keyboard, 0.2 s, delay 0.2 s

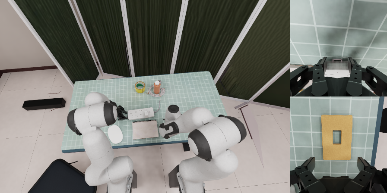R 158 1179 438, 1 100 0, 9 0 -100, 85. L -201 1213 565, 57 82 7, -13 1 99, 42. Camera 1238, -2 85 53, 100 3 0

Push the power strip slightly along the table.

L> d1 r1 x1
